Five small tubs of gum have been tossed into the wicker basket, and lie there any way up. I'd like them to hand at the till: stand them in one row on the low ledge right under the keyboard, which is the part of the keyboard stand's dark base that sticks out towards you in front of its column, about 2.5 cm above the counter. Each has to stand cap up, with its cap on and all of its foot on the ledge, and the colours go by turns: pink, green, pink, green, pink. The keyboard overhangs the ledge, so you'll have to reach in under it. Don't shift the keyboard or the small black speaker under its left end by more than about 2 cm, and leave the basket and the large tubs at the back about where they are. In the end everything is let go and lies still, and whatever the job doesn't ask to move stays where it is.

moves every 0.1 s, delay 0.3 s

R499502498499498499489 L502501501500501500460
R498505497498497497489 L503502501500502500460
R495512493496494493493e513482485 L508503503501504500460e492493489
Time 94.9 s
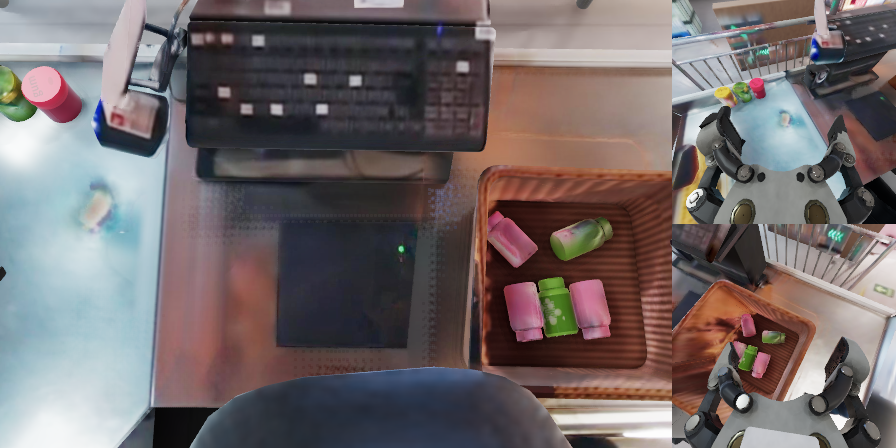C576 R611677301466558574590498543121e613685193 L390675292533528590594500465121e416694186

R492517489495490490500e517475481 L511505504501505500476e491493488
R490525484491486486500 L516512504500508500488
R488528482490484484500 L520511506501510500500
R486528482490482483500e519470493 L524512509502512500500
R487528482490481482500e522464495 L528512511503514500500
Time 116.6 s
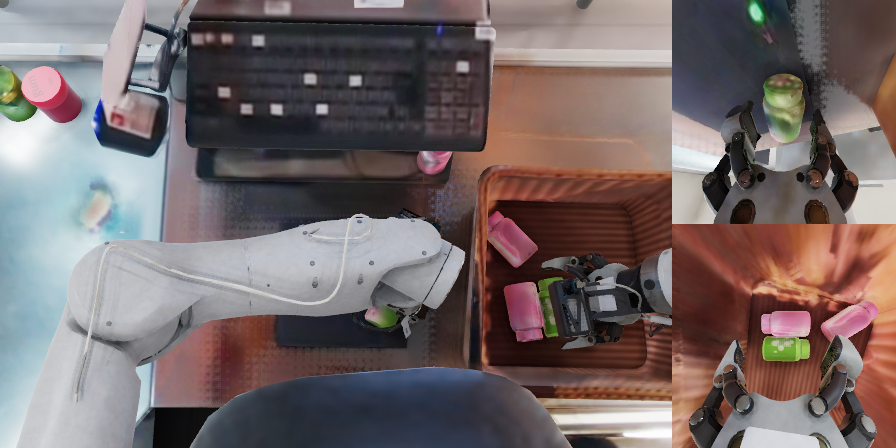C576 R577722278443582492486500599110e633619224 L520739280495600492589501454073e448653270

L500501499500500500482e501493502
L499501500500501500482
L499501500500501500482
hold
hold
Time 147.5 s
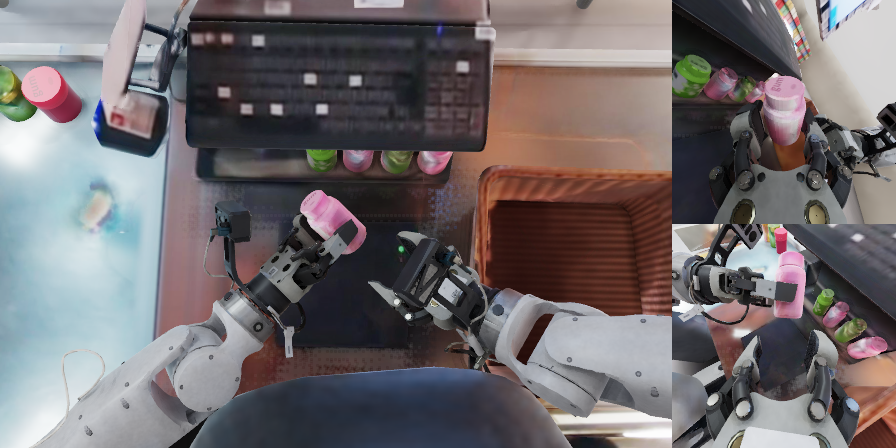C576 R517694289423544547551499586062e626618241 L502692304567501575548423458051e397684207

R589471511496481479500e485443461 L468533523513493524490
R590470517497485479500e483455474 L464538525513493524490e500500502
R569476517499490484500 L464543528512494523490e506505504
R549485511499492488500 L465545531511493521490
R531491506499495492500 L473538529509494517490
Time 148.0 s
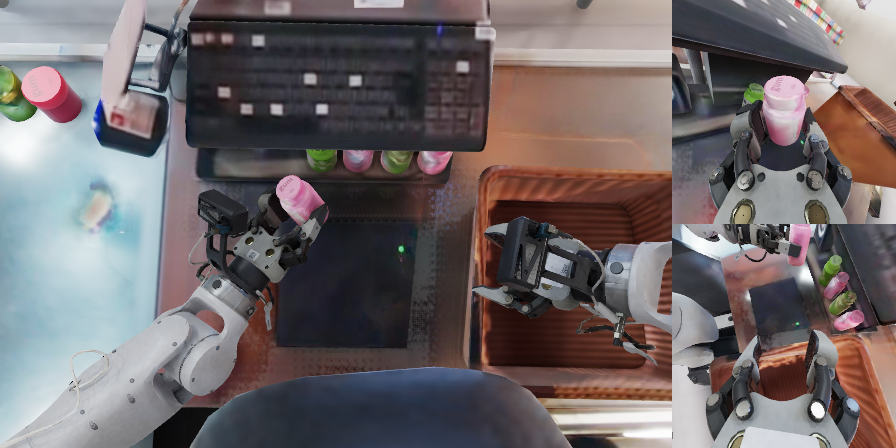C576 R548684288426565518524500597062e629604218 L489705314556507583578462451051e395682212

R520494506499497495500 L481532525507496513490
R509498503 L490521518504498508490
R504500503 L495514512502498505490
Re495493501 L499505506
Re495493501 L500501502
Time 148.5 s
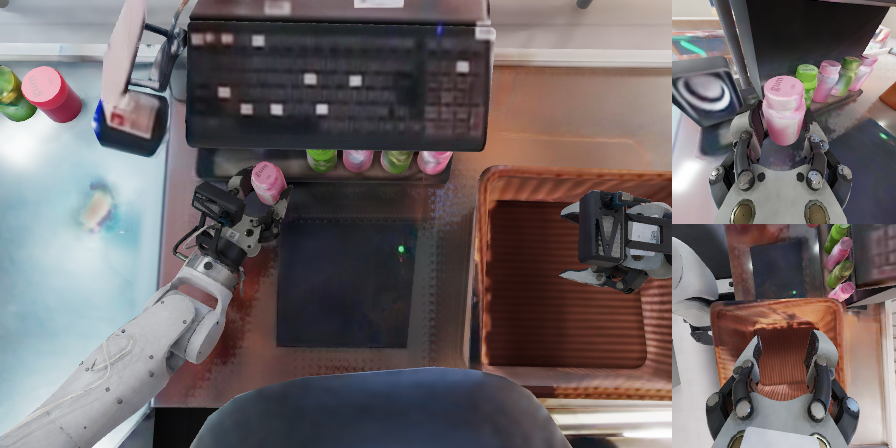C576 R567678291436577507512500599062e625596216 L476724328546508589589496455051e400685216

R503501501
R502501501
hold
hold
hold
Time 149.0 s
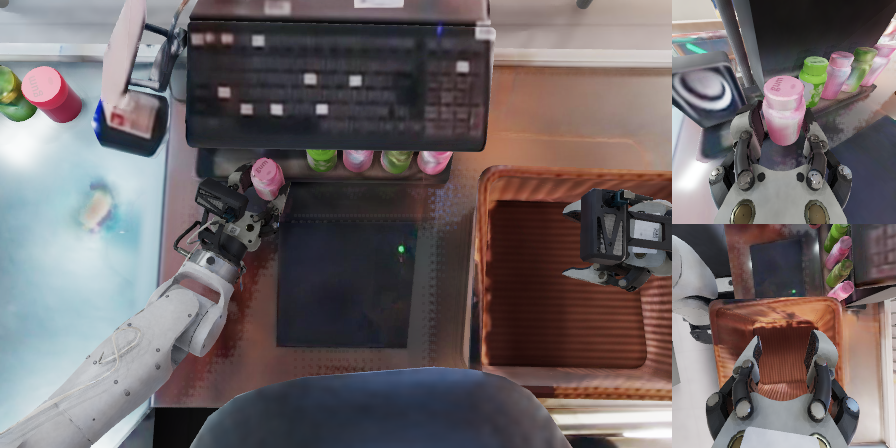C576 R568678291437577507512500599062e624595216 L475726330544508589590499456051e402686218

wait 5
L502501504
L504501507
L507502515
L509504521
L509503523
L509503520
L507504515
L505504511
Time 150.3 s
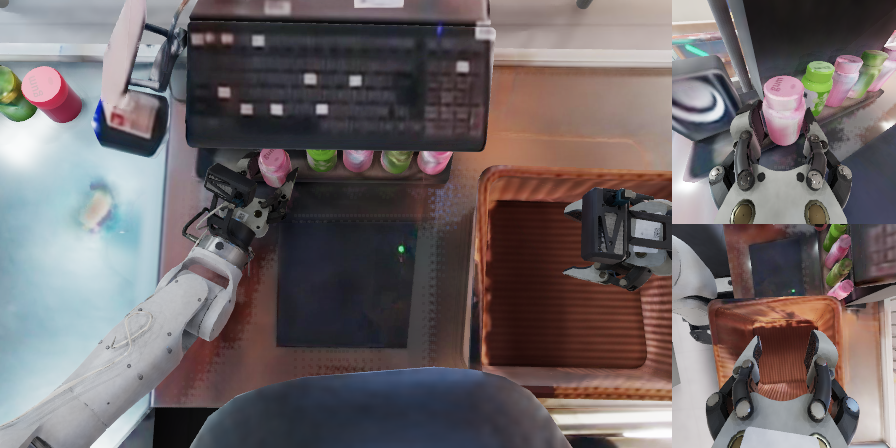C576 R568678291437577507512500599062e624595216 L478727337544508589590499456051e406688222

L503504506
L501503503
L500503501
hold
hold
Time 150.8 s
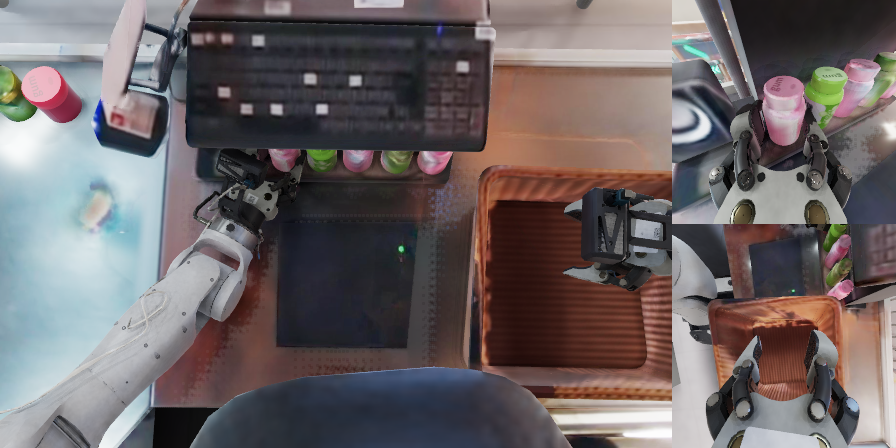C576 R568678291437577507512500599062e624595216 L481728343544508589590499456051e411689227

hold
L500500500499500499514
L500500500499500499506
L499500500
L498501500
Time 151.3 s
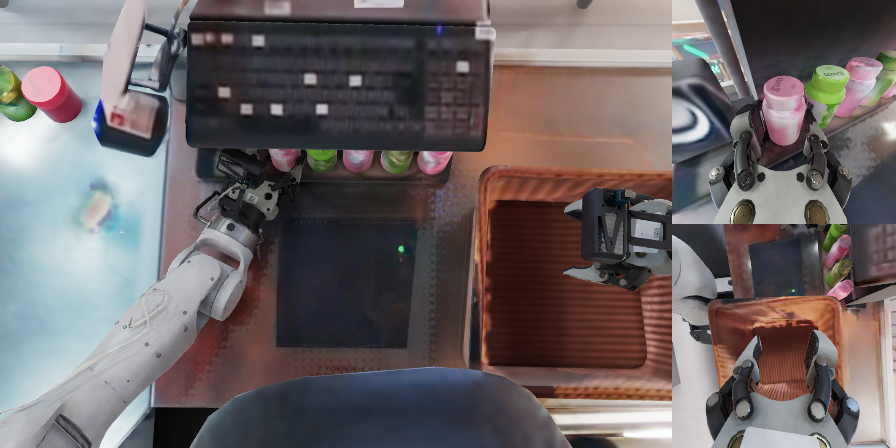C576 R568678291437577507512500599062e624595216 L481728343544508589590499456052e412689227

L497501498
L495501496
L490500485
L486498476
L479493464
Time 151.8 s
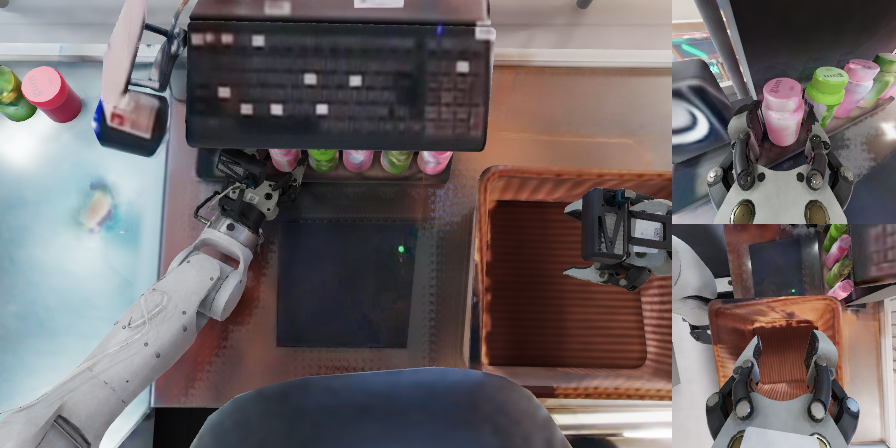C576 R568678291437577507512500599062e624595216 L481728343545508589589499455057e410689226

L473488456
L473486457500500500540
L475485461499500501540
L482489473499500501530
L488494482499500500511e489491483
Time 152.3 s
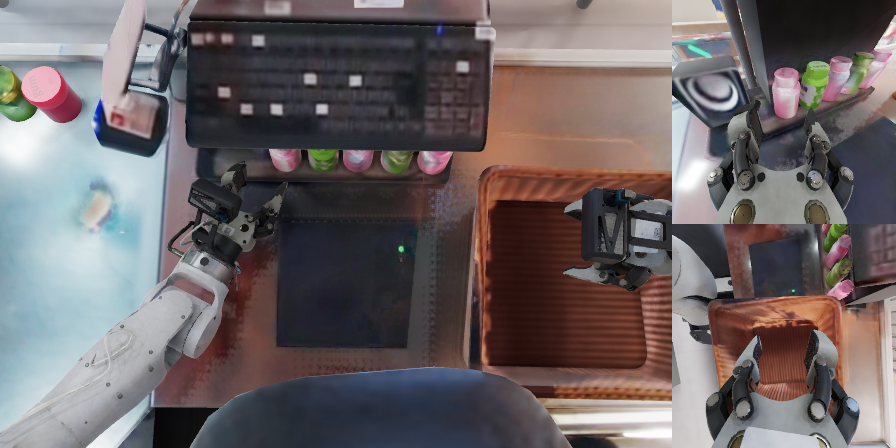C576 R568678291437577507512500599062e624595216 L472723327544508589590499456063e399684216

L494498492e497498489
L497501497
hold
hold
hold
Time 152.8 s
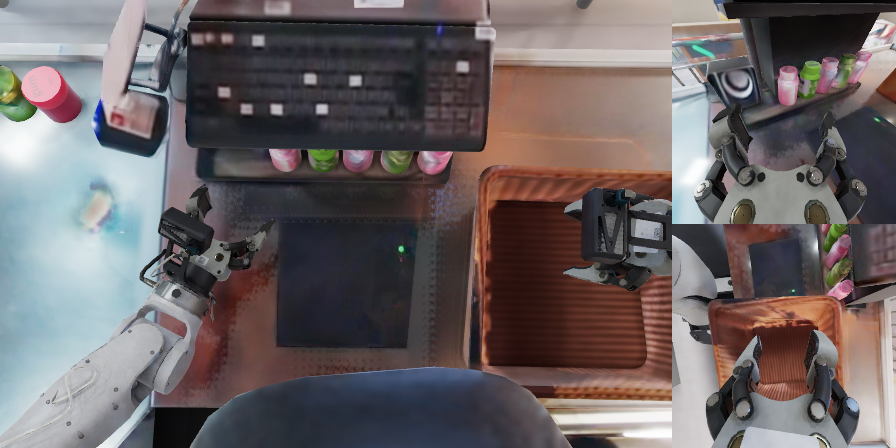C576 R568678291437577507512500599062e624595216 L466719318544508589590499456099e391678207

hold
hold
hold
hold
hold
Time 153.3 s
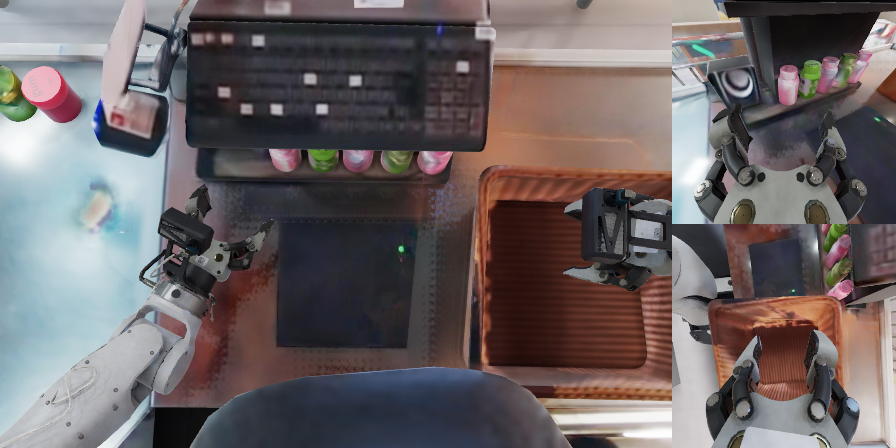C576 R568678291437577507512500599062e624595216 L466719317544509589590498456099e391678206

hold
hold
hold
hold
hold
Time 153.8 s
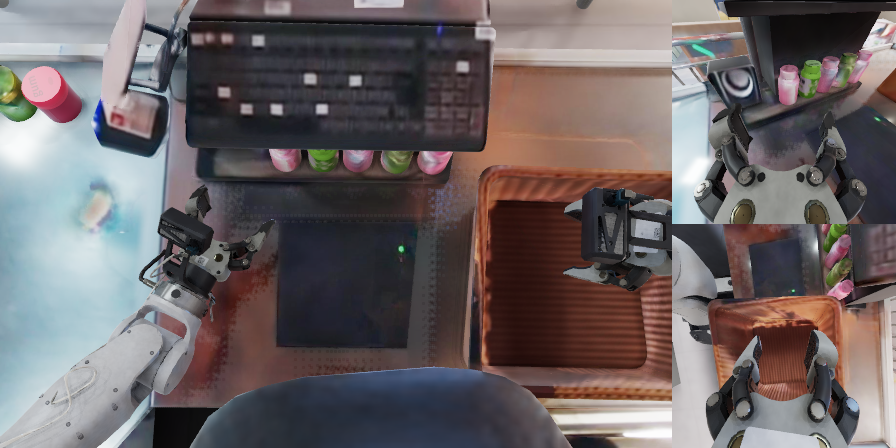C576 R568678291437577507512500599062e624595216 L465719317544509589590498456099e391678206

hold
hold
hold
hold
hold
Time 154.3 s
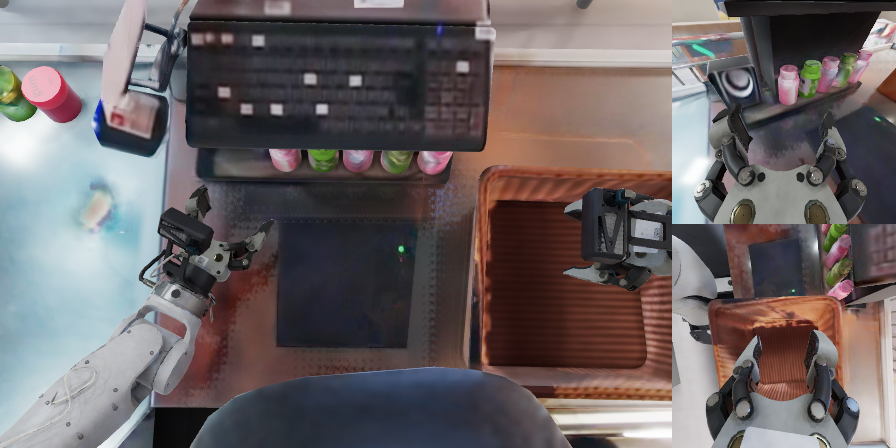C576 R568678291437577507512500599062e624595216 L465719317544509589590498456099e391678206

done
